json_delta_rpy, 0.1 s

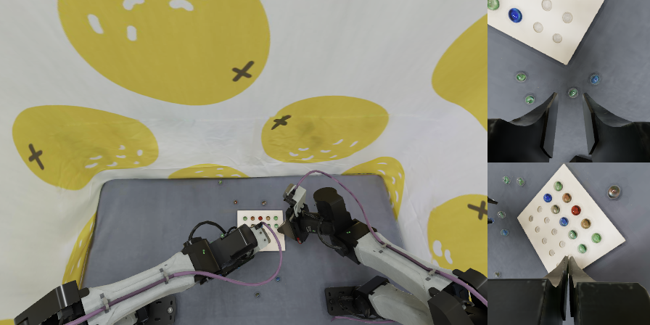R 202 -100 46, 25 75 -61, 71 -57 -42, 1. L 130 56 45, 18 -33 -93, -89 -46 -1, 31. Camera 66 26 851, 41 -3 -91, -5 -100 1

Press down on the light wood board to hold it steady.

{"right": {"grip": 0.01}, "left": {"position": {"x": -0.1, "y": 0.2, "z": -0.4}}}
